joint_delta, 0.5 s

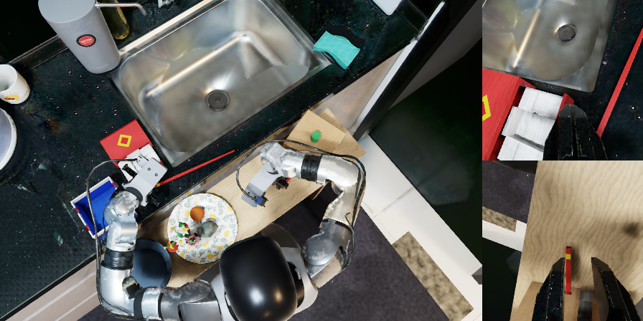R joints -68 -54 74 -5 4 19 81, 241 -138 -37, -20 -2 -98, 81 57 -18, 22. L joints -42 70 -20 -12 -36 45 -43, 353 154 76, 61 -53 -59, -78 -54 -31, 0. Camera 4 45 1070, 29 -10 -95, -33 -95 0

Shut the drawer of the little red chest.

R462499611545467471455499 L440486445439507665550500
